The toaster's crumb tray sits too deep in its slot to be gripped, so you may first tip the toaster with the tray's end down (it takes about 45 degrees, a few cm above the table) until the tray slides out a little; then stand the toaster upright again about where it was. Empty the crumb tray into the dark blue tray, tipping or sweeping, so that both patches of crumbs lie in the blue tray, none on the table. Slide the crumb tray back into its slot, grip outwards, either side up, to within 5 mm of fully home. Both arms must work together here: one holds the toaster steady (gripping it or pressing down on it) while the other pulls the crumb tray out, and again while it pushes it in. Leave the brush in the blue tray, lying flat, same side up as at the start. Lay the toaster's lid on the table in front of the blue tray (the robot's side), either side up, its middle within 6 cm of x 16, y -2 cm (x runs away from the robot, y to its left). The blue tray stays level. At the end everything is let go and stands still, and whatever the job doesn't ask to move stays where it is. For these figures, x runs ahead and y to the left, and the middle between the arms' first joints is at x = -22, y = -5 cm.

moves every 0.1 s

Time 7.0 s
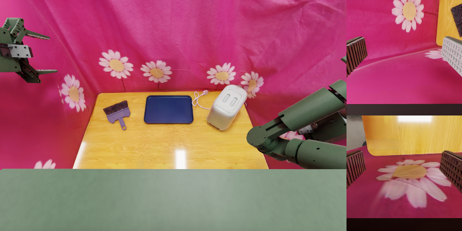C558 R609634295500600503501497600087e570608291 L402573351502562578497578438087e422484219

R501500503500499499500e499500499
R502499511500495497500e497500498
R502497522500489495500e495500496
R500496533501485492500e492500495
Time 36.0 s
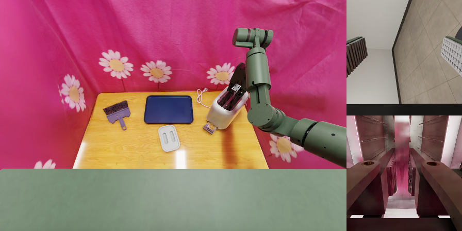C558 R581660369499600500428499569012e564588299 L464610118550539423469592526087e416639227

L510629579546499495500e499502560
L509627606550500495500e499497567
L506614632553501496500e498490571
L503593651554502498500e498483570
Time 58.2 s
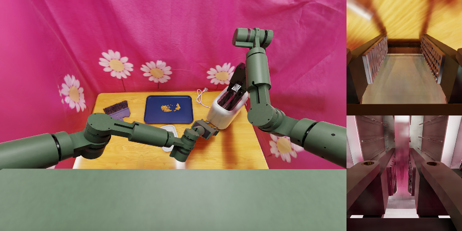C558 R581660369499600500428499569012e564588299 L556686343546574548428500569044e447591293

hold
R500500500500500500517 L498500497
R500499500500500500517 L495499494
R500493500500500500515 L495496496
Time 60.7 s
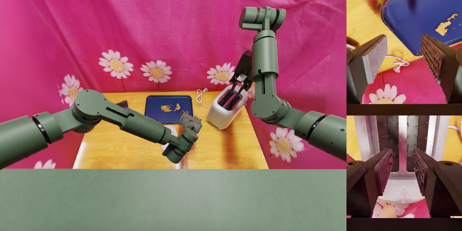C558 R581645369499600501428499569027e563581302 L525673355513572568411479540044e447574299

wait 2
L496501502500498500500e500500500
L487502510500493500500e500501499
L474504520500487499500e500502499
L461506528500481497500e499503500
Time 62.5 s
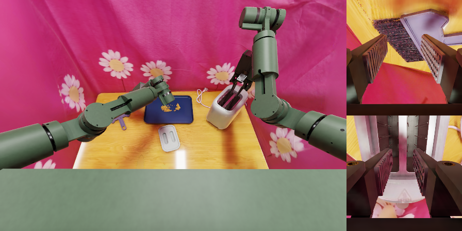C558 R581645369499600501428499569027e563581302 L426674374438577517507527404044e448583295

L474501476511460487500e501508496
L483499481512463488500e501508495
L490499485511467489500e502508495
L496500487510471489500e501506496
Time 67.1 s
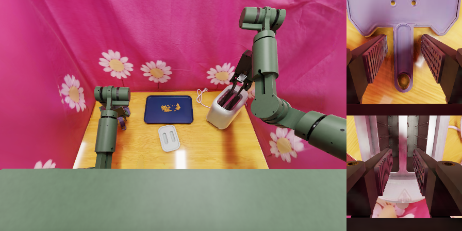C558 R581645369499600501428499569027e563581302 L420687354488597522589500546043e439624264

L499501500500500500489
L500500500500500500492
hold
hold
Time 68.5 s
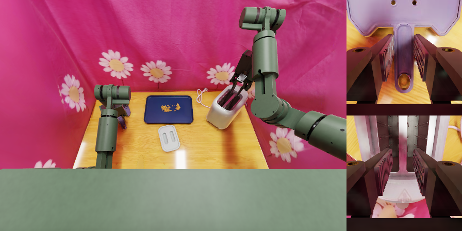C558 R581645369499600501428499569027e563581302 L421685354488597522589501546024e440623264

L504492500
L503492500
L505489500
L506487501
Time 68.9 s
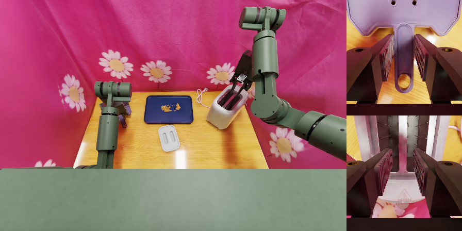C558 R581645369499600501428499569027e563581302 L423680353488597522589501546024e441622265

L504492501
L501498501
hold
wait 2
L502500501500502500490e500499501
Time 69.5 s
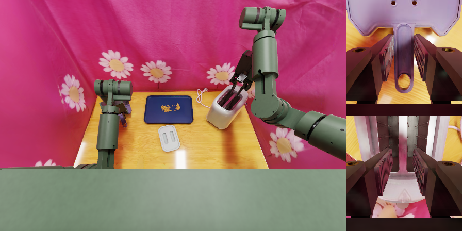C558 R581645369499600501428499569027e563581302 L424679354488597522589500546024e442621266

L507499505499507500490e502496505
L515499510498513499490e503492511
L522497515497518499490e504488515
L526495517497522499490e505484518
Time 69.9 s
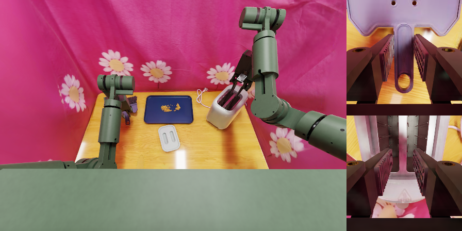C558 R581645369499600501428499569027e563581302 L432678359494598521597501524024e443617271

L531494518498526498490e506482519
L535492518498528498490e506480519
L536491516498528498490e506479519
L536489514499527497490e506479517
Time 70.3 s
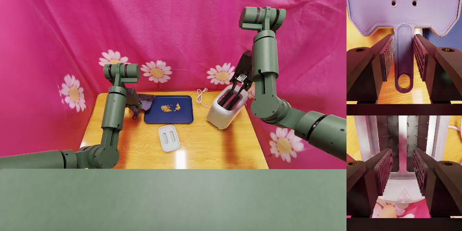C558 R581645369499600501428499569027e563581302 L447675366506598517598498481024e446609279

L534488511500524497490e506481514
L528489509501520498490e505484511
L522492506501516499490e503488508
L513495503500509499490e502492505
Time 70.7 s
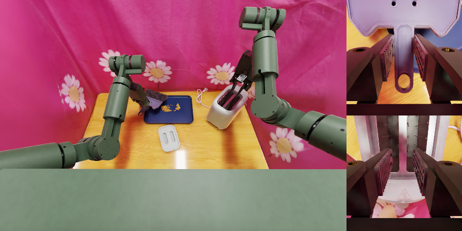C558 R581645369499600501428499569027e563581302 L458672369513598515589495455024e448603283

L504498501e501497502
hold
hold
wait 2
L501500501500502500490e500500500
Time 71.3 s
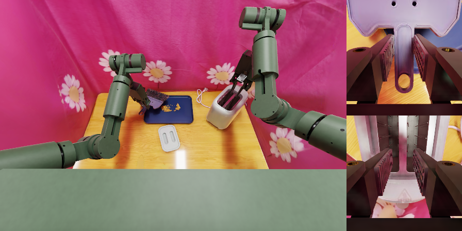C558 R581645369499600501428499569027e563581302 L459671369514598515588495453024e448601284

L503503502501507501490e500497502
L506505504501512501490e501494504
L511507504500517500490e500490508
L513508505501521501490e499488510
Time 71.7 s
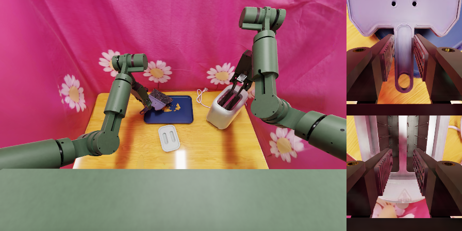C558 R581645369499600501428499569027e563581302 L463674371516598513576496435024e448598286

L516509504501524501490e500487510
L519508503501526500490e499485511
L520506502502526499490e500486510
L521506500502524498490e500487508
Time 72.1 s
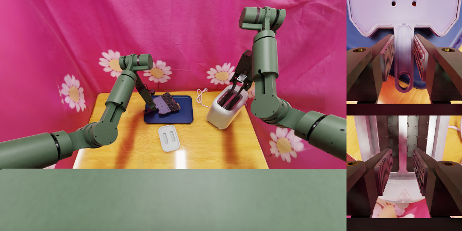C558 R581645369499600501428499569027e563581302 L471678372520598508545498411024e448593290

L520504499502522498490e500487507
L518503499503519499490e500489506
L514502499502514499490e500492504
L509501498501509499490e499494504
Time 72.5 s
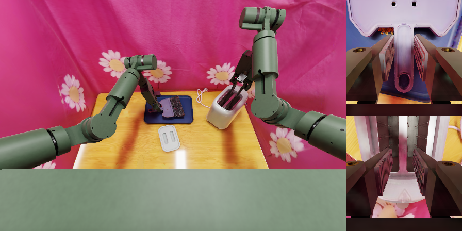C558 R581645369499600501428499569027e563581302 L478679371524597506521501402024e448589292

L503499500501503499490e500498501
hold
hold
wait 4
L500506500
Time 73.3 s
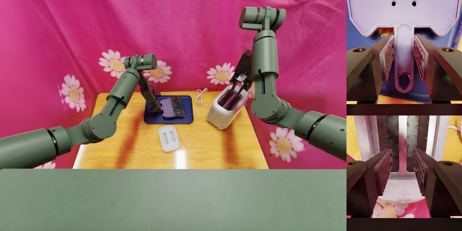C558 R581645369499600501428499569027e563581302 L478680371525597506520501402024e448588292

L500512501
L499513500e498495504
L499511500e500493504
L501508499
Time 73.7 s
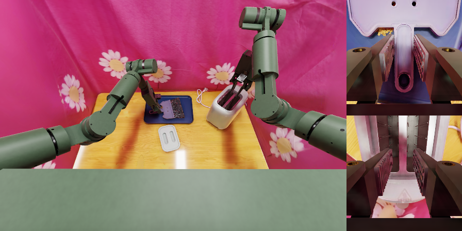C558 R581645369499600501428499569027e563581302 L478685371525597506520501402024e448588293

L500503500
hold
L500500500500500500515
L500500500500500500515
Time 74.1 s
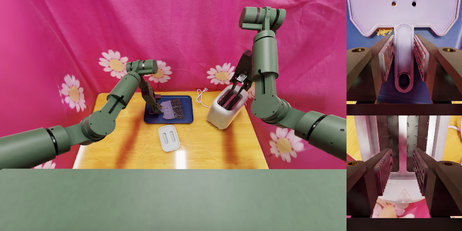C558 R581645369499600501428499569027e563581302 L478685371525597506519501402029e448588293

L500500500500500500513
L500500500500500500505
hold
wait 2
L499494500
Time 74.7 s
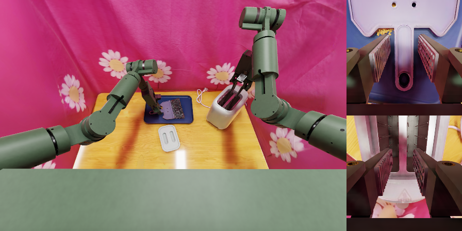C558 R581645369499600501428499569027e563581302 L478685371525597506519501402036e448587293

L498488499
L498487499
L499491500e503493501
L499491500e503492501
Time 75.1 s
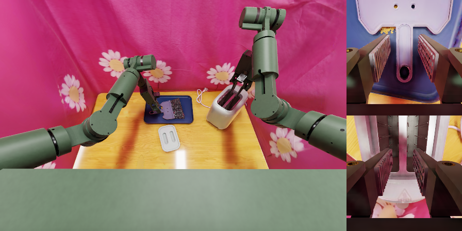C558 R581645369499600501428499569027e563581302 L477680371525597506519501402036e450586292

L498487500
L498487500
L499491500
L500496500
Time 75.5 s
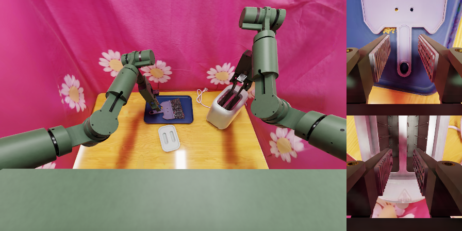C558 R581645369499600501428499569027e563581302 L477675371525597506519501402036e451584292

hold
hold
hold
hold
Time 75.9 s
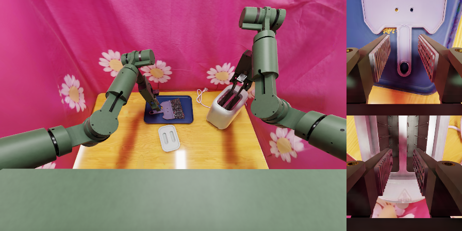C558 R581645369499600501428499569027e563581302 L477675371525597506519501402036e451584292

hold
hold
hold
hold
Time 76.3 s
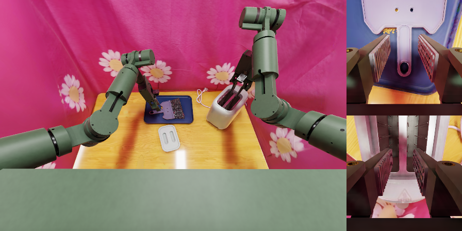C558 R581645369499600501428499569027e563581302 L477675371525597506519501402036e451584292

hold
hold
hold
hold
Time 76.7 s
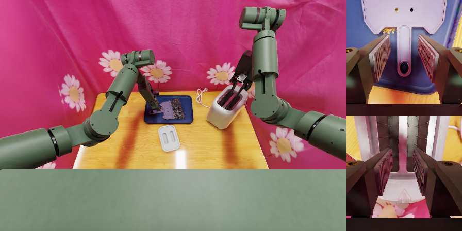C558 R581645369499600501428499569027e563581302 L477675371525597506519501402036e451584292

done
